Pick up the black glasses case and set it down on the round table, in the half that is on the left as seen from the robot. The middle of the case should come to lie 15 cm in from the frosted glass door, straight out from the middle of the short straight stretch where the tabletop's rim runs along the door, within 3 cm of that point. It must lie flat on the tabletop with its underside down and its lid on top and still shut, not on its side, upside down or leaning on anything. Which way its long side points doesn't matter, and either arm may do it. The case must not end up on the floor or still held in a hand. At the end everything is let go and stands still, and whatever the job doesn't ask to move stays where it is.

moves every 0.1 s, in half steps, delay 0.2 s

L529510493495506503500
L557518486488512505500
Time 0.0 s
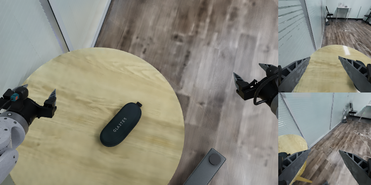C569 R575722355470555578594502534079e633653245 L431726342516559579598500481079e393653227

L576518485486516505500
L549506496493510502500
L549508496493510502500
L556518490490514506500
L574520486488516505500
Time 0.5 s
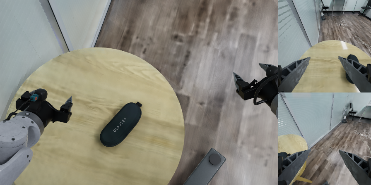C569 R575722355470555578594502534079e633653245 L443731338519568570596502472079e394660229

L548512492493510502500
L551512495493510502500
L557524488488512505500
L574528486488516505500
L547514494493510502500
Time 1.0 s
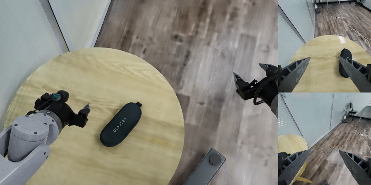C569 R575722355470555578594502534079e633653245 L457737335523576561592503461079e396670234

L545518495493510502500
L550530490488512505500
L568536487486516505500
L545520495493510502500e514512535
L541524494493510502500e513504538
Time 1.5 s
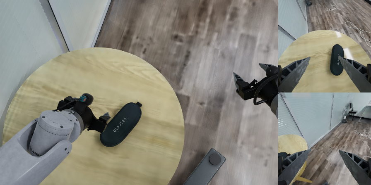C569 R575722355470555578594502534079e633653245 L470744332526583550587503450079e401680242

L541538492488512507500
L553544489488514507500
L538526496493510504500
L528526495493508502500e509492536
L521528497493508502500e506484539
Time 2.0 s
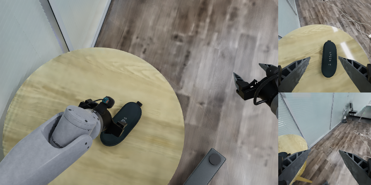C569 R575722355470555578594502534079e633653245 L480752329527588540581502442079e406685250

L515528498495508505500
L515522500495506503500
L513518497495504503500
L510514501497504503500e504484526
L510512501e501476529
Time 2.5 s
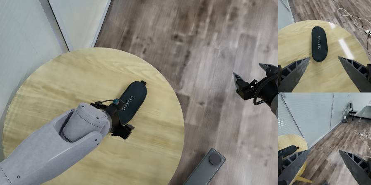C569 R575722355470555578594502534079e633653245 L485758328527590534578500438079e409684257

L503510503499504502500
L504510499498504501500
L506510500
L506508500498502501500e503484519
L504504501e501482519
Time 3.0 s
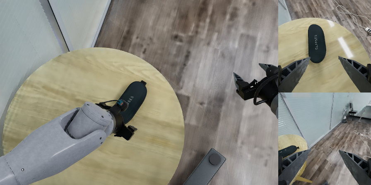C569 R575722355470555578594502534079e633653245 L486761328527591532577500436079e410682261

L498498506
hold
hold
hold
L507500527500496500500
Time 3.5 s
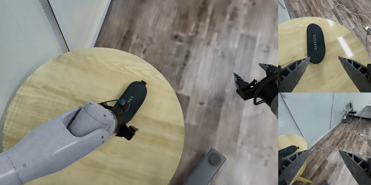C569 R575722355470555578594502534079e633653245 L487762328526591531576500435079e411681265

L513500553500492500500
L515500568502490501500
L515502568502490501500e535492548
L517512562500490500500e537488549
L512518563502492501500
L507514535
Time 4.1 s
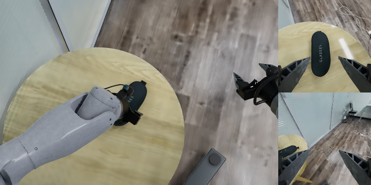C569 R575722355470555578594502534079e633653245 L490763342524591533581500442079e417682271

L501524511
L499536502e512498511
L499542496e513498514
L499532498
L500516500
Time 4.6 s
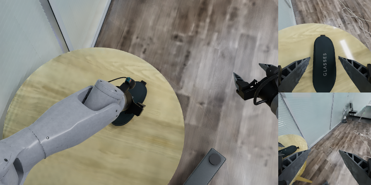C569 R575722355470555578594502534079e633653245 L491770347523591534583500444079e422682276

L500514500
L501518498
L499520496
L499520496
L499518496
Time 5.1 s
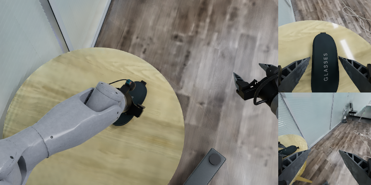C569 R575722355470555578594502534079e633653245 L491774347523591534583500444079e424682277

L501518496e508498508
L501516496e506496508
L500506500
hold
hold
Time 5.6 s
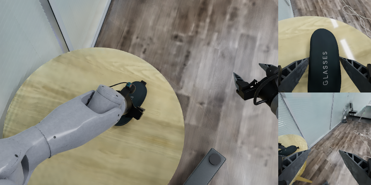C569 R575722355470555578594502534079e633653245 L491777347523591534582500443079e425682278

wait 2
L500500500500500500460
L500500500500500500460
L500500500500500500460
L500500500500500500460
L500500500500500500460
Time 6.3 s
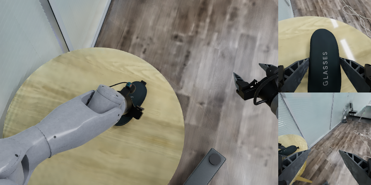C569 R575722355470555578594502534079e633653245 L491777347523591534582500443072e425682278

L500480500
L500460500
L487436503
L473426501
L476450504
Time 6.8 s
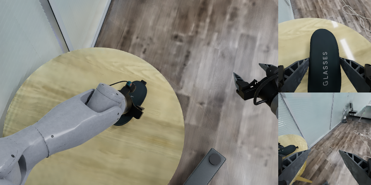C569 R575722355470555578594502534079e633653245 L491771346523592533582499443072e423680278

L490480506
hold
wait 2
L470496496
L440494493
L420494496
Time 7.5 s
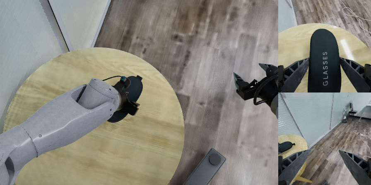C569 R575722355470555578594502534079e633653245 L487765346524591533582499443072e417676275

L423494494
L423494492
L423496494
L423498494
L423500494
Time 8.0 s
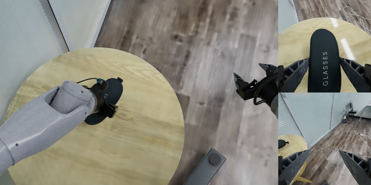C569 R575722355470555578594502534079e633653245 L468764344524591533582499443072e409671268

L421502494
L421504494
L419506493
L419506493
L421510494
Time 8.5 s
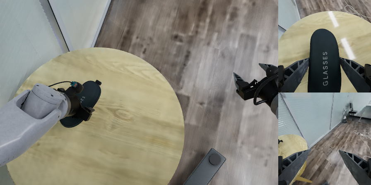C569 R575722355470555578594502534079e633653245 L450764342524591533582499443072e403667261

L423514494
L423516494
L433524495
L448530495
L461532492
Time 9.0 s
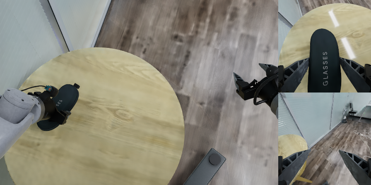C569 R575722355470555578594502534079e633653245 L433767341524591534582500443072e401665257

L471528492
L476522496
L483518495
L489512495
L497512497
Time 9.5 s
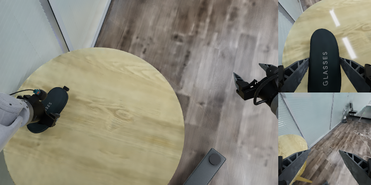C569 R575722355470555578594502534079e633653245 L426773340523591534583500444072e401666257

L501516498
L501518496
L499518496
L499518498
L499514498
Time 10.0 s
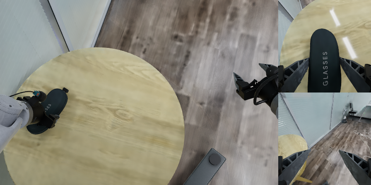C569 R575722355470555578594502534079e633653245 L425775340523591534582500443072e402667258

L499510498
L499506498
L501504496
L501502496
hold
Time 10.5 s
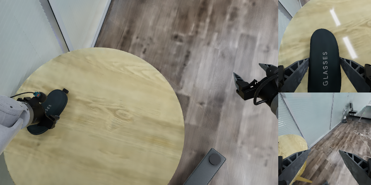C569 R575722355470555578594502534079e633653245 L425777340523591534582500443072e402668258

hold
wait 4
L500500500500500500514
L500500500500500500507
L500500500500500500506
hold
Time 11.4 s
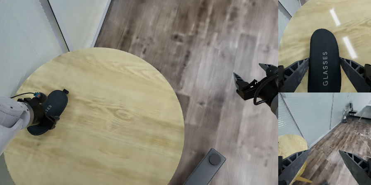C569 R575722355470555578594502534079e633653245 L425777339523591534582500443077e402668258

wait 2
L500480500
L500460500
L498434506
L500420508
L500412508
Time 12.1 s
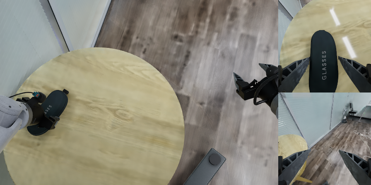C569 R575722355470555578594502534079e633653245 L425771338523592533583499444078e400665256

L500412508
L498444508
L498476508
L499496502
hold
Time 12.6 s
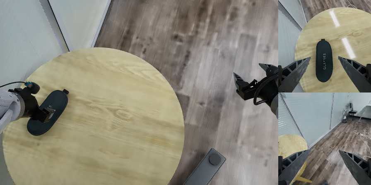C569 R575722355470555578594502534079e633653245 L425756339523591534583500444078e397659251

hold
hold
hold
hold
hold
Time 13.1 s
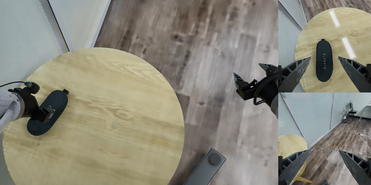C569 R575722355470555578594502534079e633653245 L425756339523591534583500444078e397659251

hold
hold
hold
hold
hold
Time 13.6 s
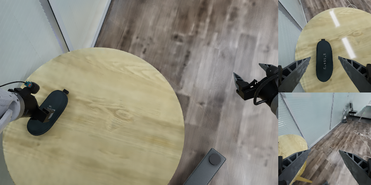C569 R575722355470555578594502534079e633653245 L425756339523591534583500443078e397659251

hold
hold
hold
hold
hold
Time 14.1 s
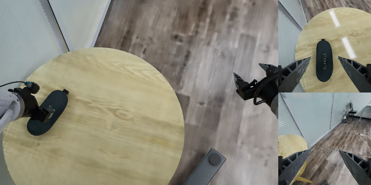C569 R575722355470555578594502534079e633653245 L425756339523591534583500443078e397659251

done
